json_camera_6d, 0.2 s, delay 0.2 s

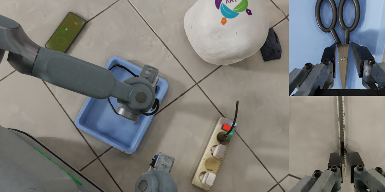R 27 284 1052, 0 23 97, 93 37 -8, 9. L 2 17 1109, 7 6 100, 92 39 -9, 23. Camera 1102, 0 -22 -98
{"right": {"position": [0.027, 0.284, 1.052], "rotation": [0.377, -0.902, 0.212, 0.926, 0.368, -0.082], "gripper": 0.009}, "left": {"position": [0.002, 0.017, 1.109], "rotation": [0.396, -0.918, 0.031, 0.915, 0.392, -0.090], "gripper": 0.023}}

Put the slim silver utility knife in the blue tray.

{"right": {"position": [0.026, 0.283, 1.052], "rotation": [0.376, -0.903, 0.209, 0.927, 0.368, -0.079], "gripper": 0.024}, "left": {"position": [0.002, 0.017, 1.109], "rotation": [0.396, -0.918, 0.031, 0.916, 0.392, -0.090], "gripper": 0.023}}
